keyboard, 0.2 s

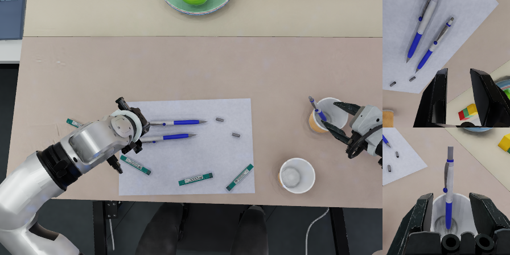R 235 743 157, -67 47 57, 58 -15 80, 38. L -136 756 154, 15 92 35, -58 -21 79, 23. Camera 864, -5 98 18, 100 5 0

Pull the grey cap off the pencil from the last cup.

L> f1
